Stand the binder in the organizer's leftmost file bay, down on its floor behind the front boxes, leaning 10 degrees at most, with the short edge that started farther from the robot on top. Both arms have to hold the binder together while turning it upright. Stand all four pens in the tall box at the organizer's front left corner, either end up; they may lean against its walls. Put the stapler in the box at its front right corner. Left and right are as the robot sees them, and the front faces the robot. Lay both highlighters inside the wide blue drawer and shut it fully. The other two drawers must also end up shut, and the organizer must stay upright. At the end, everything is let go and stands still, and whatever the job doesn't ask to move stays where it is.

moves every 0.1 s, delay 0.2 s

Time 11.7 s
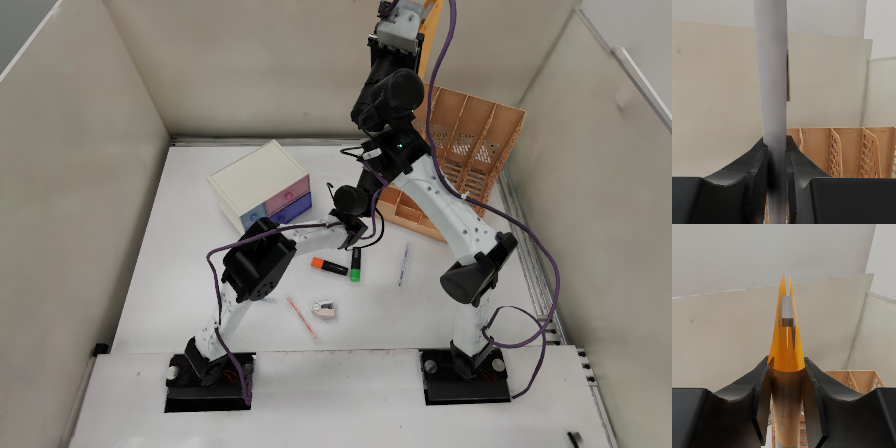C559 R536595403543471585589500455020 L536649403535441573590500457013

R497497499 L499501501
R498496499
R498497499
R498497499
R498497499
R498497499
R499497499
R499497499
R499497499
R499497499
R499497499
R499498499
R499498499
R499498499
R500498499
R500498499
R500498500
R500498499
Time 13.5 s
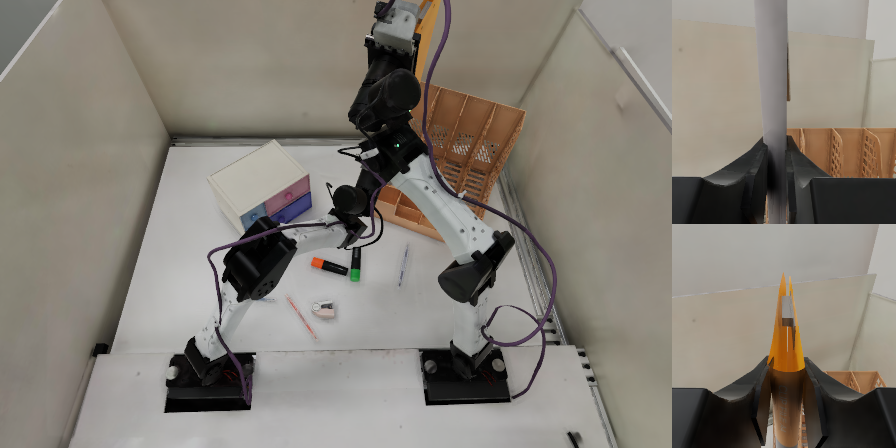C559 R536595403543470586590500455020 L536649404534440573591500458013

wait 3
L501502500500500501524
L501502500500500501523
L501502501500500501521
R504500501 L500497497
R508501502 L500494496503500500500
R508501501498503500490 L500494495504500499500
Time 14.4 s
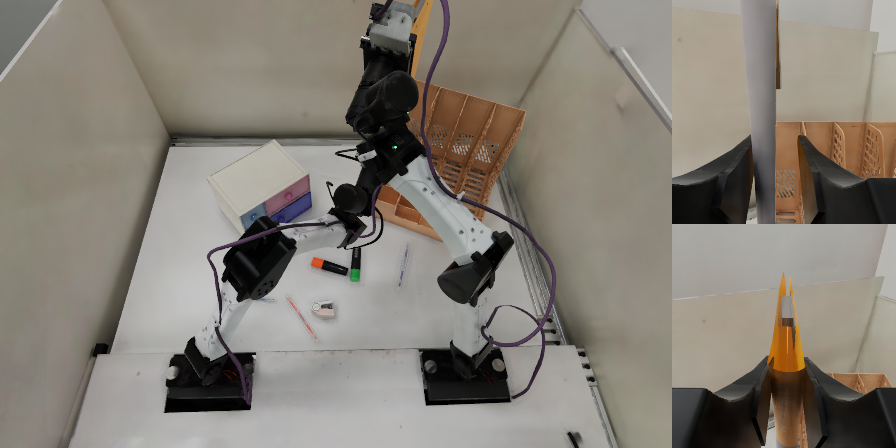C559 R533595403540469586591501459020 L536652405534443575591499458035

R507501501498503500490 L500494495504500499500
R507501506499502500490 L495492489505499497500
R506504512499501499490 L489493484506499496500
R507510522501501500490 L491518479501499502500
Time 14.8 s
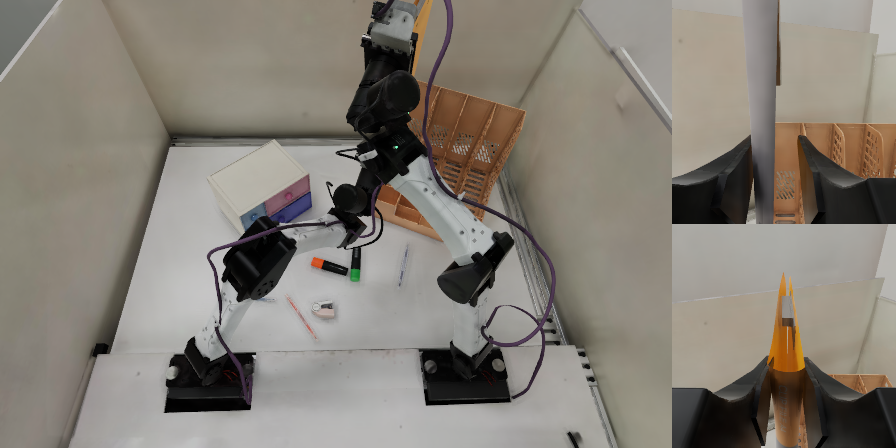C559 R534593402540468586591503459020 L535650405533442574591498458035

R506514530502501500490 L494543474495500510500
R502527535503501498490 L479558482487499521500
R498541539503501497490 L460554490482498527500
R489563541501500494490 L437545494478498531500
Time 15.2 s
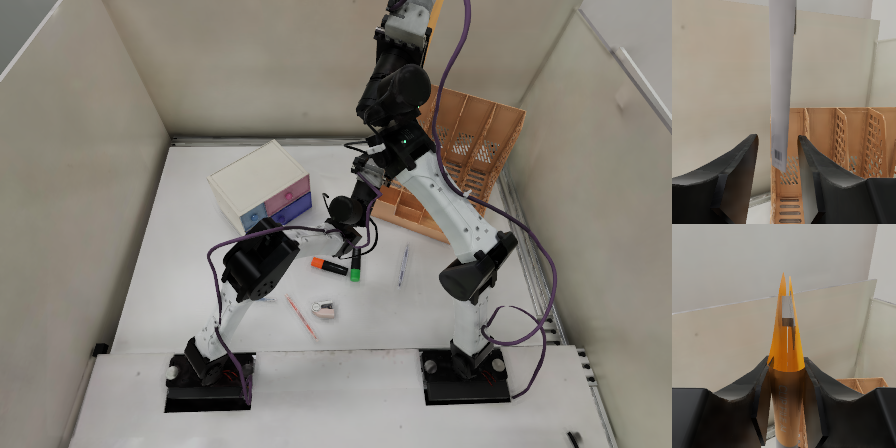C559 R541592405544467583589507455020 L534667401539450577591505458035

R487572536499499493490 L426541495475499533500
R490569527501499494490 L424550483470502534500
R495560519503499496490 L430564468465507535500
R500550514505499498490 L440573452460511534506
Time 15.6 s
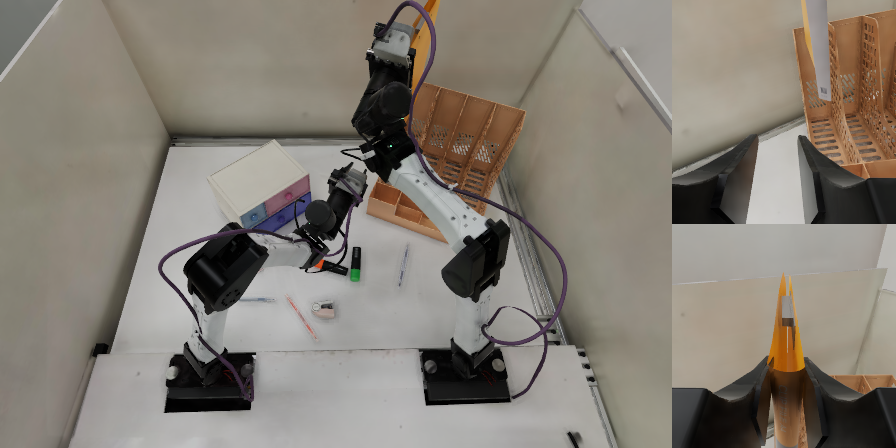C559 R537617418541467585589496455020 L508679399545485588588523459035

R502547512505500498490 L445574442458512533506
R502542510503500497490 L452567435458513530505
R501540509501501497490 L453564430457513529500
R499535509500501496490 L451562428456512530500
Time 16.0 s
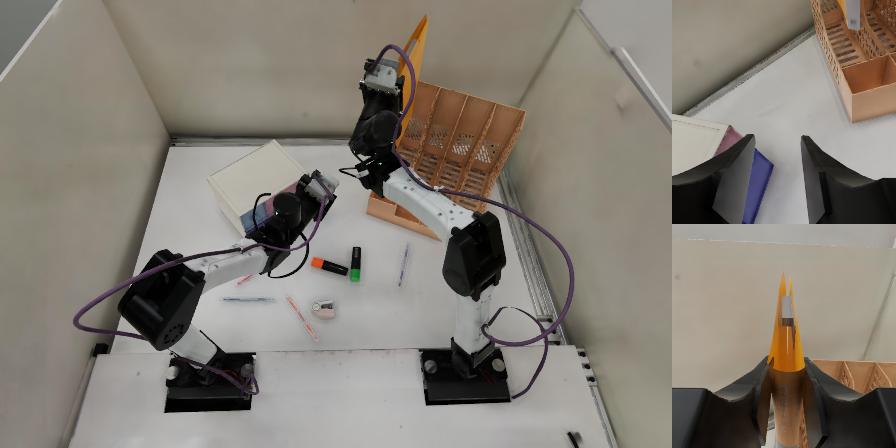C559 R538629421540465585590496456020 L493690388550522584578530445041

R497532509499501496490 L448559427455512531500
R497528509498501496490 L442550433455510531500
R497525509497501495490 L438537439456508531500
R497523509496501495490 L434534448457505530500
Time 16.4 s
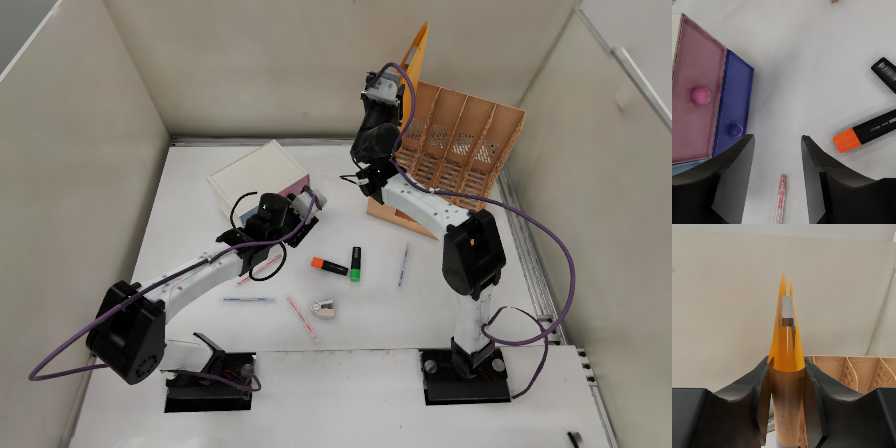C559 R538633421540463584590498456020 L479705372544564563566525429041

R497522509496501495490 L432538452457504530500
R497523509496501495490 L433548459458502527500
R497523509496501495490 L434550464460500524500
R497522508496501495490 L451547474471499516500
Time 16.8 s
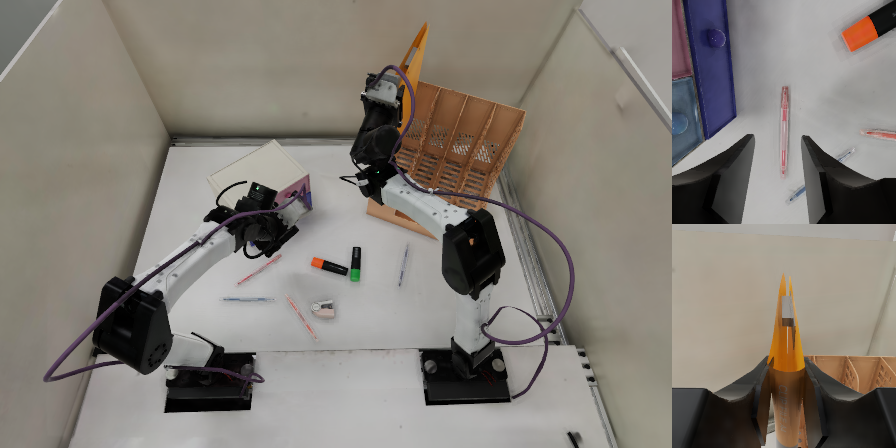C559 R538633421540462583590498456020 L459715363522591534561514422041

R497517506496500496490 L468542486481499510500
R498507503 L483531488489501505500
R500498499 L489526485491502504500
R501494498 L492519483493502503500
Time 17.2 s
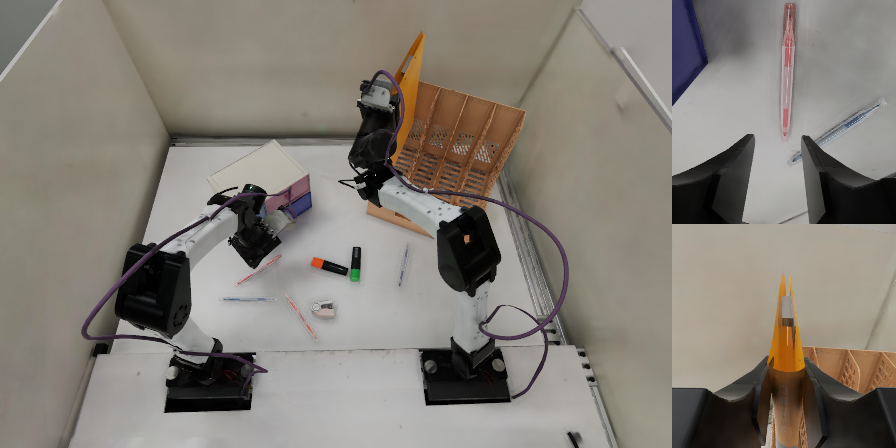C559 R537640423539465585589492455020 L448728360510599512563504422041

R501494498 L494513486494502503500
R502495498 L494509488496501502500
R502495498 L495507489496501502500
R502495498 L494507489496501502500
